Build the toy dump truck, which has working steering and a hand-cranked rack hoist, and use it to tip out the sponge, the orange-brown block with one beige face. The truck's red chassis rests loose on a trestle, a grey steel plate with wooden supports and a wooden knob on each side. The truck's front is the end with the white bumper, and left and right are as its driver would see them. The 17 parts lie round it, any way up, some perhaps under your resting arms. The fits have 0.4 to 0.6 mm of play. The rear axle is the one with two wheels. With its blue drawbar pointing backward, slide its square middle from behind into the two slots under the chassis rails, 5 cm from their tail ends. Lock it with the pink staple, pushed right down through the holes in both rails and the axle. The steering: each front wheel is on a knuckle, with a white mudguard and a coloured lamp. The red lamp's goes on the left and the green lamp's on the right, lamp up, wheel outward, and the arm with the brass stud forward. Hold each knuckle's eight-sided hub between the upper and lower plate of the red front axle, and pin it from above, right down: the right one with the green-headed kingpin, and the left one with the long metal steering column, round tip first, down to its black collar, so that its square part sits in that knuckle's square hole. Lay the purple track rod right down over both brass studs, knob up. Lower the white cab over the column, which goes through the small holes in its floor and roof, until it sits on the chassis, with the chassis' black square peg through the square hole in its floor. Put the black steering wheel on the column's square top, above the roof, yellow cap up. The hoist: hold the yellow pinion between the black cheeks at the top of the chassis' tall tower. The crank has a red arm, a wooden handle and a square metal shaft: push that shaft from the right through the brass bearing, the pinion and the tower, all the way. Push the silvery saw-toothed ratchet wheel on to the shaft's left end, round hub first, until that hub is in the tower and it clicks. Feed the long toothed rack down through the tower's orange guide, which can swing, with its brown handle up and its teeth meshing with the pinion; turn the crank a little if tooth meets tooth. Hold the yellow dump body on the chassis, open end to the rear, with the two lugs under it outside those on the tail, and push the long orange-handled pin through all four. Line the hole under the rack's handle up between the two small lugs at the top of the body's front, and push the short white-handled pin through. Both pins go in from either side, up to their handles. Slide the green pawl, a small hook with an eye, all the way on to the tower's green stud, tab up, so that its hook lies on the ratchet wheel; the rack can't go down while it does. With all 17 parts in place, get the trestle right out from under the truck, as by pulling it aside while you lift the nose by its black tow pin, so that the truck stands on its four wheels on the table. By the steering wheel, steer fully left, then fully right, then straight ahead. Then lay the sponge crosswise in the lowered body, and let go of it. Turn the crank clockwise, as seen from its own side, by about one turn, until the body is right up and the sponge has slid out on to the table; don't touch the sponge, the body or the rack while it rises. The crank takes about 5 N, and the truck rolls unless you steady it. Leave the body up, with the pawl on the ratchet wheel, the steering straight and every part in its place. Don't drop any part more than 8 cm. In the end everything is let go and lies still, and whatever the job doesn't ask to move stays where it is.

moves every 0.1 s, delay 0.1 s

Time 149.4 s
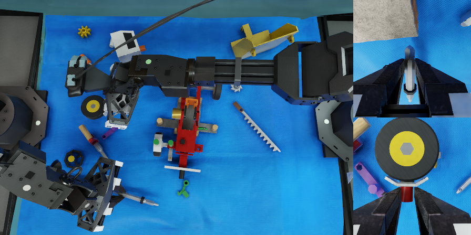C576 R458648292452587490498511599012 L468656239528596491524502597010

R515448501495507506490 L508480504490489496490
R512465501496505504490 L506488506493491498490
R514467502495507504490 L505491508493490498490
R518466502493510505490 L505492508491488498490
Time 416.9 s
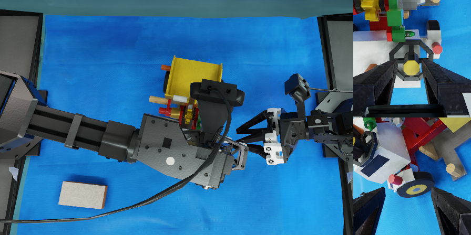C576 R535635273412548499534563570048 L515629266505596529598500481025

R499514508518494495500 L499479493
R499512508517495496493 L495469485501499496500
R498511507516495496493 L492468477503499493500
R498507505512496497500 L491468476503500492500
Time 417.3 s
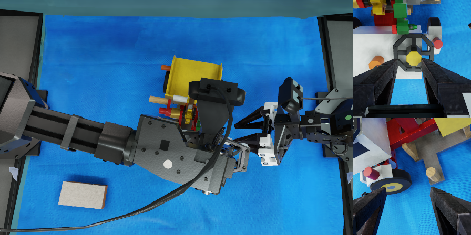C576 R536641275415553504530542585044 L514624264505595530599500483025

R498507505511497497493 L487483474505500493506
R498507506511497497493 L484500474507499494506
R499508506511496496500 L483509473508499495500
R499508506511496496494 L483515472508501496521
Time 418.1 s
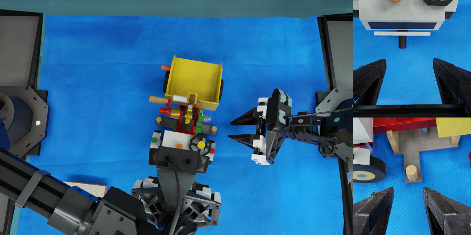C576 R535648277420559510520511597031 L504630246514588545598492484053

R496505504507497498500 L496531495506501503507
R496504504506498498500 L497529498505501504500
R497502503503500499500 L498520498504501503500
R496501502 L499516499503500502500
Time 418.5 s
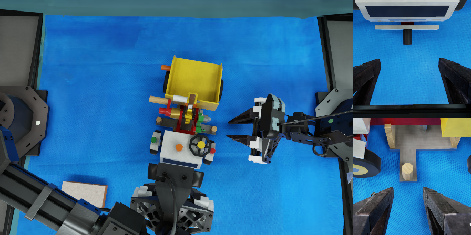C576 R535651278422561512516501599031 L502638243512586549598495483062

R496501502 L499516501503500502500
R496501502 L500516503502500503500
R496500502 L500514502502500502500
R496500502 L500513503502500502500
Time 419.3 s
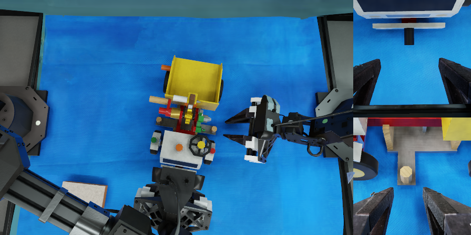C576 R533652279422561512516500599031 L502645243510586551598498482062

R499498501 L500508505
R499498501 L501506505
R499498501 L501504505
L501504505
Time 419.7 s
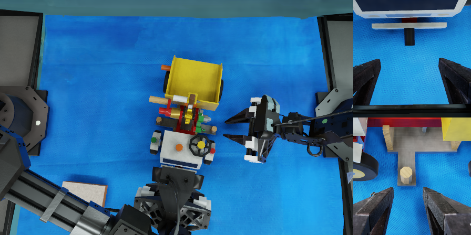C576 R533652279422561512516500599031 L502646243510585551598499482062

L501503505
L500502504
hold
hold
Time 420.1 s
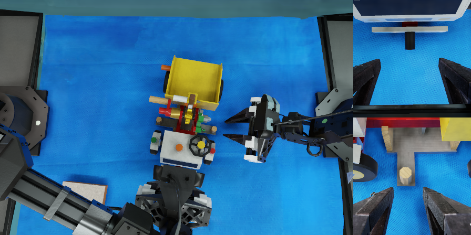C576 R533652279422561513517501599031 L502647245510585552598499483062

hold
hold
R495503501500499501495 L501508505501500501461
R491505501500499501495 L502514508500500501461
R490507502 L502517510500500501475
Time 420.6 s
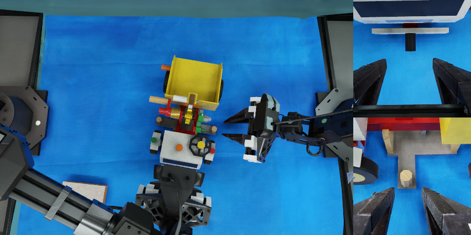C576 R532652279421560512517502599028 L502649245509585552598500483039

R493507501 L502511507500501500494
R494508500 L501509505
R493509501 L501508503
R493509501 L501509504
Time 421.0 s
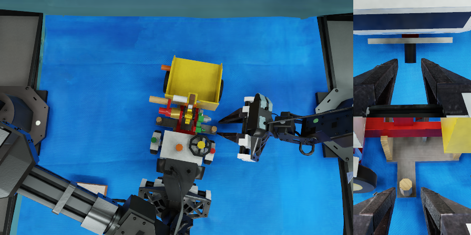C576 R529653279421560512516502599026 L503653248509585552598500482024

R494509501 L501508505
R495508501 L502507504
R496508500 L502507504
R495508501 L501507504
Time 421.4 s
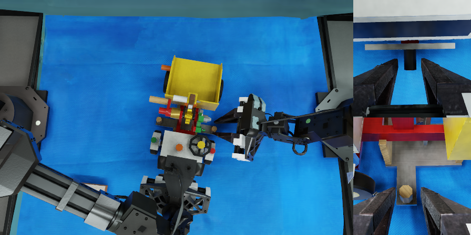C576 R526655280421560512516502599026 L503656250509585552598500482024

R497507501 L500505502
R499505501 L500502501
R500504499
R501503499
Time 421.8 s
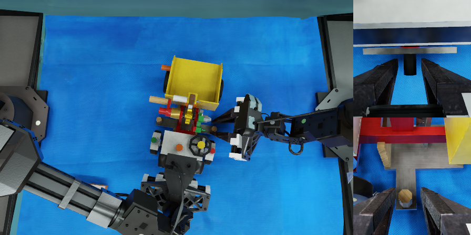C576 R525656280421560512516501599026 L503657250509585552598500482024

R501503499
R501503499
R501502499
hold
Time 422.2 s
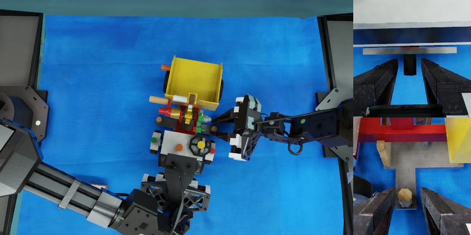C576 R525657280421560512516501599026 L503657250509585552598500482024

hold
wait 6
R500500500501500500473 L500500499500500500475
R500500500501500500473 L500501499500500500475
R500500500500500500487 L500501499500500500488
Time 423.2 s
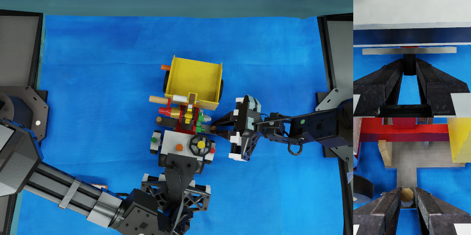C576 R525657280421560512516501599013 L503657251509585552598500482012

R501501501500500500487 L500500499500500500488
R500500500500500500487 L500500499500500500488
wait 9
L500495500496500501490
L500489501492500501490
L500482503489499502490
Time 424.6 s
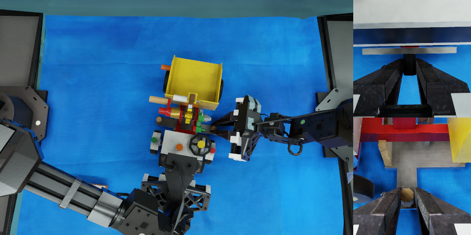C576 R525657280421560512516501599013 L503657251509586551598501482012

L500475503488499501490
L501469505488499500490
L502465506488499500490
L502464509488499499490
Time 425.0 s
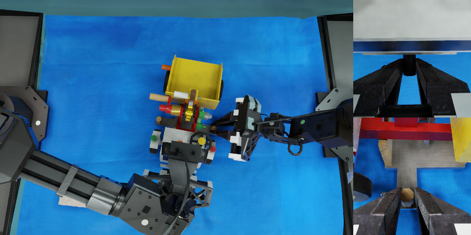C576 R525657280421560512516501599013 L503653251505592540598503482012

L504463510488498499490
L505463512488498499490
L505462511488498498490
L506469509492498497490
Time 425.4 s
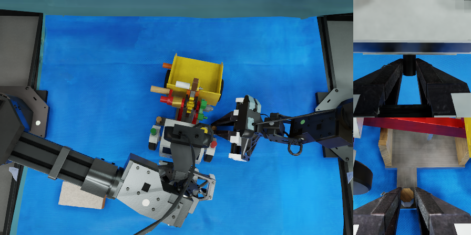C576 R525657280421560512516501599013 L502646253501596528598504481012

L505476506495498496490
L505480503498499496490
L504481503498499496490
L504482503498499496490
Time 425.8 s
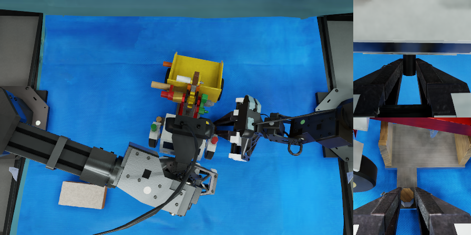C576 R525657280421560512516501599013 L503644254500597524598504482012

L505482503498499495490
L504484503499499496490
L504488502500500497490
L503493500
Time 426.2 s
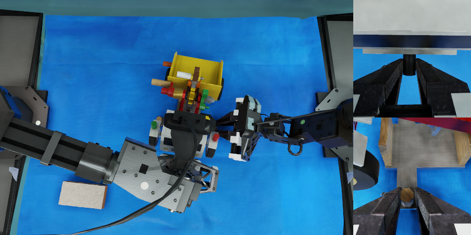C576 R525657280421560512516501599013 L503641255502597523598502483012

L502496500
hold
hold
hold
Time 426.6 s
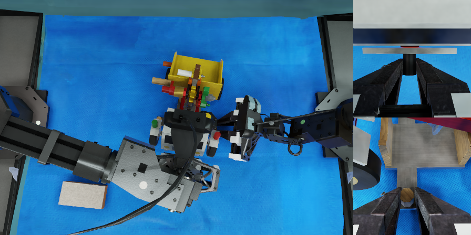C576 R525657280421560512516501599013 L504639255503597523599501483012

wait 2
R506500499
R512500498
R519499496
R524499494
R527499493
R529500493
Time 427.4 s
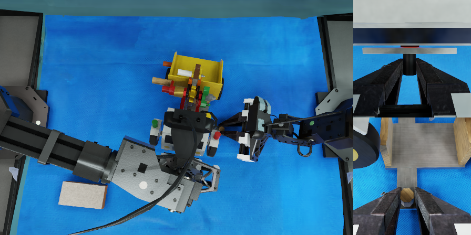C576 R531657279421560513516500599013 L504639255503597523599501483012

R530500493499500499490
R529499493
R529500493499500496490
R528500494499499494490
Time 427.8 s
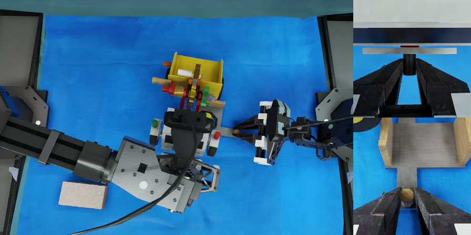C576 R541657277422561513517501599013 L504639255503597523599501483012

R527501494498499492490
R526502495498500490490
R525503495498500489490
R525504495497501488490
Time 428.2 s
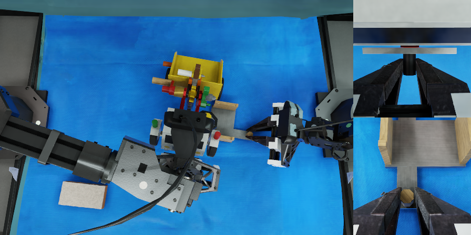C576 R549656276427568511516500599013 L504639255503597523599501483012

R524505495497501488490
R523505496497501488490
R523505495496501488490
R523505495496502489490
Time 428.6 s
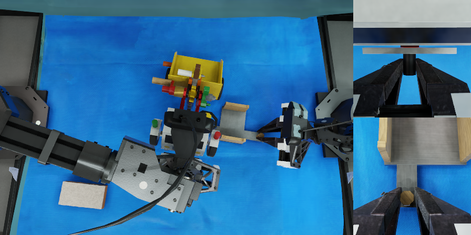C576 R556656275437577511515499599013 L504639255503597523599501483012

R522505494496502490490
R522505493496502489490
R522504493496501490490
R522504494496502491490
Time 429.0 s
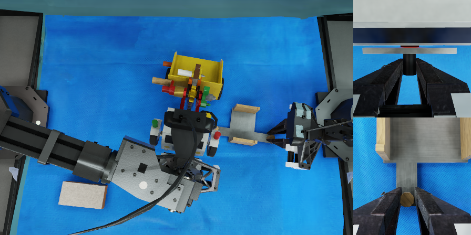C576 R563657274446584509515500599013 L504639255503597523599501483012

R522504493497501492490
R521504494497501492490
R515504496498501495490 L499509497504500499490
R508503497499501497490 L499518495509500499490
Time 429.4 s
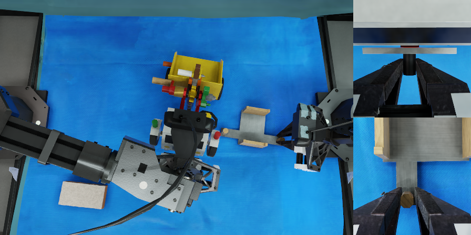C576 R569657273453588507516501599013 L504639255504597524599500483012

R504503498 L497527494513501499490
R503503498 L495536493514501500490
R502502499 L495538496514501501490
R502502499 L495536497512501502490
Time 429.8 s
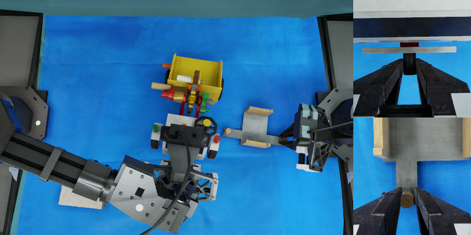C576 R570657272454588507517501599013 L504644253508593535599498484012

R501502499 L496530500509501502490
R501501498 L496527502508501502490
R500501499 L496525503507500502490
L495525504507500503490
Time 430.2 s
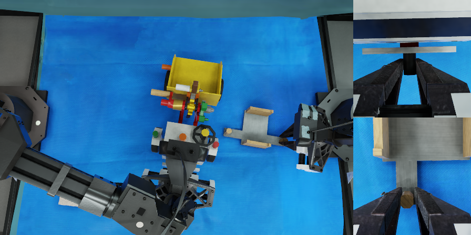C576 R570657272454589507517501598013 L504650251510590543599497483012

L495522504506500503490
L495521505506500503490
L495522504506500503490
L495522505506500503490
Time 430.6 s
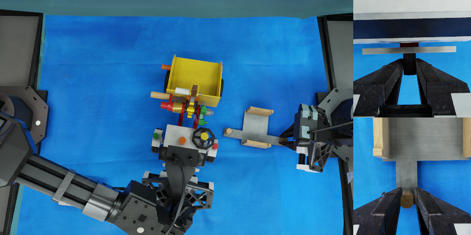C576 R570657272454589507517501598013 L504653251511587548599497483012

L495520504505500503490
L494518505505500503490
L494517504504500504490
L494516504503500504490
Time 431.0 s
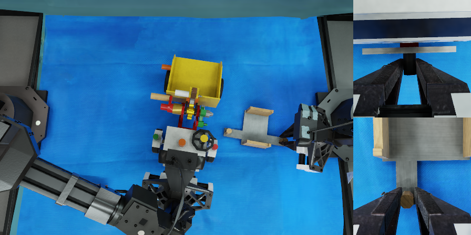C576 R570657272454589507517501598013 L505655251511586550599497483012

L495514504503501504490
L495514504502500503490
L495514504502500503490
L494514504503500504490
L495511503502500503490
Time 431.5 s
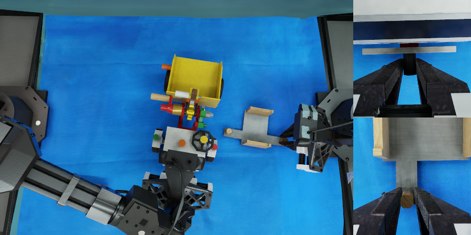C576 R570657272454589507517501598013 L504656251511585551598498483012

L496507503
L497504502
L498503501
hold
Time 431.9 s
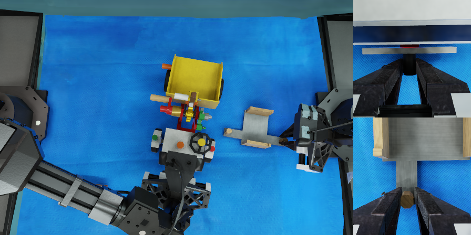C576 R570657272454589507517501598013 L503658252509585552598500482012

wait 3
R500500500
R500499500
R500499500500500500514 L500500500500500500514
R501499501500500500511 L500501500500500500511
R501500501500500500508 L500500500500500500508
